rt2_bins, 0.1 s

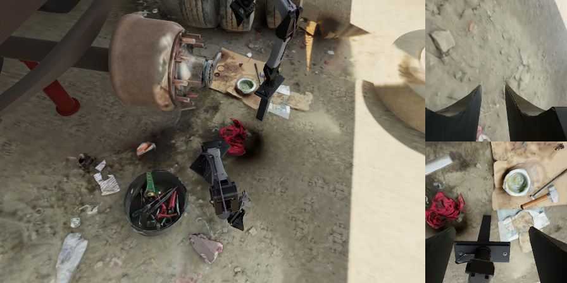R 269 -351 641, 46 0 -89, 2 -100 1, 87. L -320 467 155, -86 -17 -48, -50 50 71, 27. Camera -335 738 1387, 31 -41 -86, -80 -60 0

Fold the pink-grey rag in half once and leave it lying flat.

0 128 128 128 128 128 128 0 128 128 128 128 128 128 174
